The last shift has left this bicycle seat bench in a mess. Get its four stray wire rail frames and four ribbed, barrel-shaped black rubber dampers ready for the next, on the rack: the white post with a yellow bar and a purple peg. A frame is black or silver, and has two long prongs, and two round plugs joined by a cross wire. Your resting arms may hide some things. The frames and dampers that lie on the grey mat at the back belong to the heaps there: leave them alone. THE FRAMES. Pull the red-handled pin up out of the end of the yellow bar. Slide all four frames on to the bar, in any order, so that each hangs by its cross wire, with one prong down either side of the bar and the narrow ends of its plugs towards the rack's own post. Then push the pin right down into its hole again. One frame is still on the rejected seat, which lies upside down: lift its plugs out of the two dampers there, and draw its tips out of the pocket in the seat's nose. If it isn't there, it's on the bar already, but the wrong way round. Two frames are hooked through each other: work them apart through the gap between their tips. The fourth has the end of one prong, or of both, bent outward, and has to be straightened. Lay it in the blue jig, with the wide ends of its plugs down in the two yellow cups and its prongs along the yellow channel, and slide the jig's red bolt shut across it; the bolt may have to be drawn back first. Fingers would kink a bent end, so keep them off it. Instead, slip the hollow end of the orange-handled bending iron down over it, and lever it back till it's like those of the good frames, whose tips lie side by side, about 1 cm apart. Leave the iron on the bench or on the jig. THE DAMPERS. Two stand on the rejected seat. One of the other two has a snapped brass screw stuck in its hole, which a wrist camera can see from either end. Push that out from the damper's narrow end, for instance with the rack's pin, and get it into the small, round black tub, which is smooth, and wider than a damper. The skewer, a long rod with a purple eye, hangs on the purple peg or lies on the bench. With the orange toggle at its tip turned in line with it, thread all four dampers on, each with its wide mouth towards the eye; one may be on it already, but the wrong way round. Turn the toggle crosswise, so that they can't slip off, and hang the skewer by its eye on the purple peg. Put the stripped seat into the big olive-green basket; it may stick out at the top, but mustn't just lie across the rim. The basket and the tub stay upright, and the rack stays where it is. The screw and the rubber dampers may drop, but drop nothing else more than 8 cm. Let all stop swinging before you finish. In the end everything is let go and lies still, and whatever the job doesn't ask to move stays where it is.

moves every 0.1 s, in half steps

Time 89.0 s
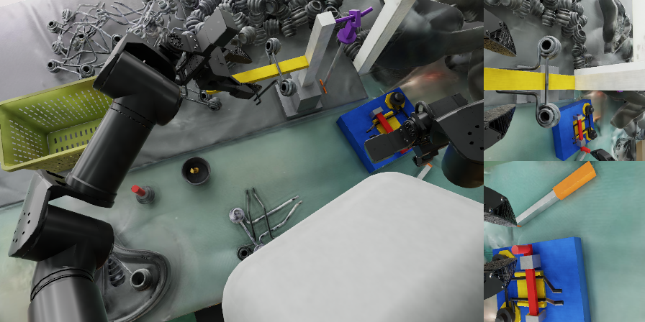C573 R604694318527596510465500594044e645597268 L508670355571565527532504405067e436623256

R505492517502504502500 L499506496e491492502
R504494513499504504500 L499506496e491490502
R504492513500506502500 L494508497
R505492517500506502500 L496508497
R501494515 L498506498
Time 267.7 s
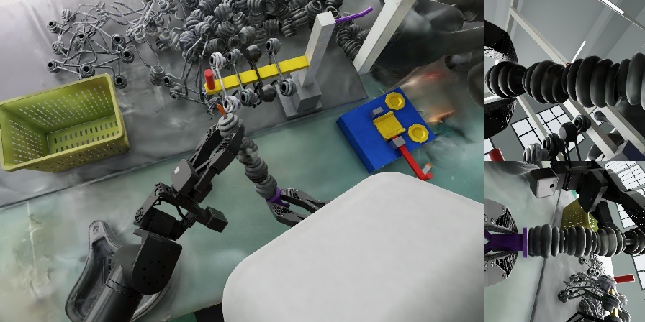C573 R514686284416534542552527581024e642622241 L497645314562468571463568563050e428645189

L510510492
L507508495
L505508495
L508510491
L510512490
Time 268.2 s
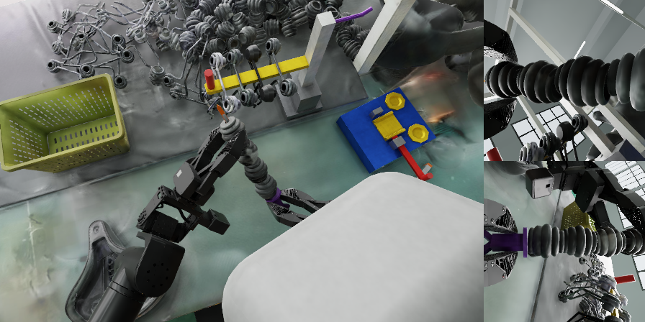C573 R514686284416535542552527581024e642622241 L498647312562468571463568563050e429646188

L510510492
L505504497
L505504497
L505504497
L505504497
L505504497
L500500500
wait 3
L500500500500500500517
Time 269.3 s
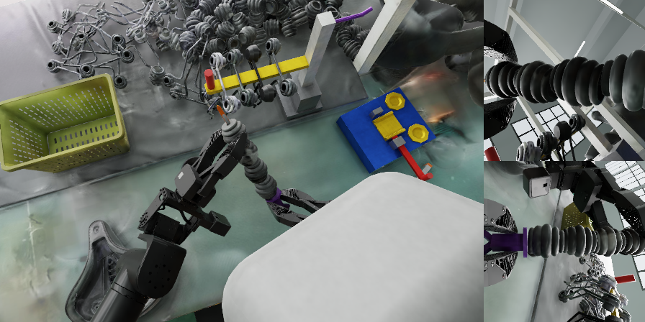C573 R514686284416535542552527581023e642622241 L498647312562468571463568563050e429646187

L500500500500500500517
L500500500500500500514
L495496503500498500507
L495496503
L495496503
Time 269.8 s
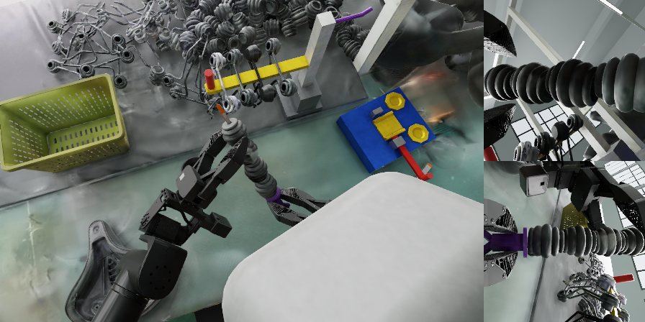C573 R514686284416534542552527581023e642622241 L498648311562468571463569563065e429645187

L495496503
L495496505
L477502481502500500500
L459510459500502500500
L449520449498504500500
L469510470
R495506505500490512490 L475480481497512495500
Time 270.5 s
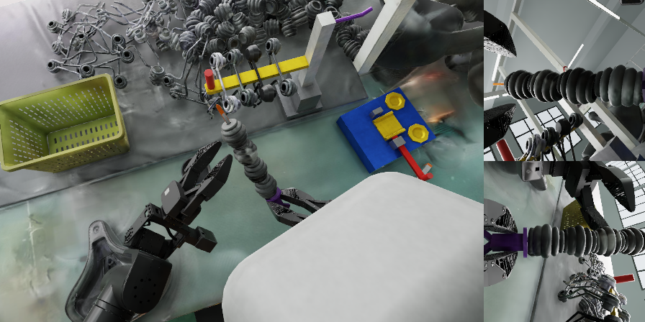C573 R513685284414532540550529582023e642623242 L491650303565467569467570564065e424640182

R488510510498478522490 L474448475494526489500
R497516516500486512490 L476458485499518496500
R495512517501486515490 L481454492499520496500
R487508514499478524490 L484442489494530489500
R497514518499488514490 L482454499501518496500
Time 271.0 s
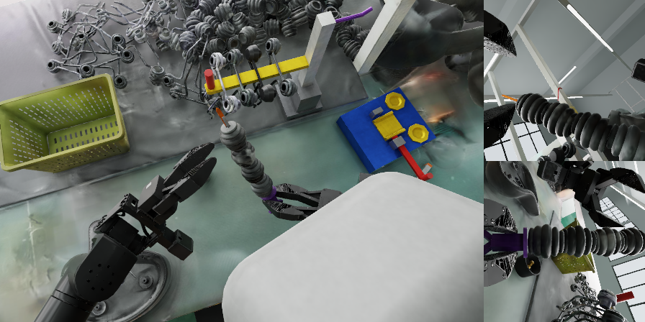C573 R511688286404517524529537589024e637629243 L487638298575464555487575565065e413632186

R497512518500490512490 L493464513500518498500
R490508508499484518490 L503464517495524493500
R493512515499486516490 L497458524499520494500
R493508513500490512490 L502472521499514494500
R495506513500492508490 L504480521499510496500
